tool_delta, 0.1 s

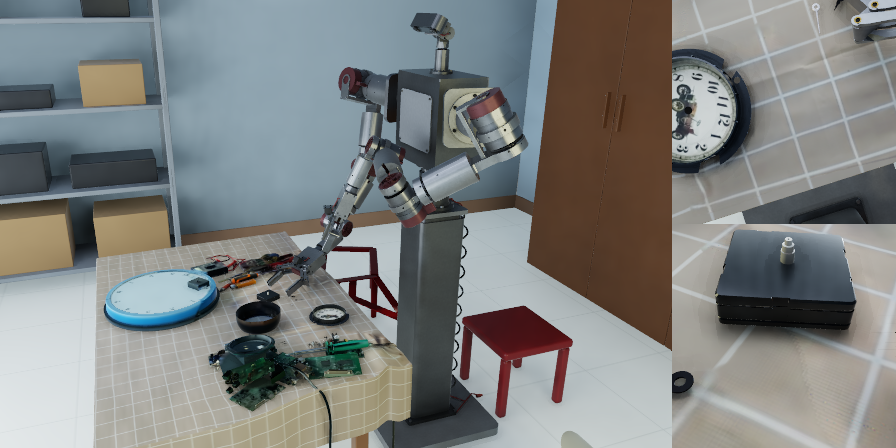R -196 897 1824, -66 38 -64, -70 -1 71, 83. L -39 716 1758, -41 91 -2, -4 0 100, 82. Camera 916, 0 34 94, 100 0 0

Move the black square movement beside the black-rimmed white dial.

R500501504500500500500 L500500500
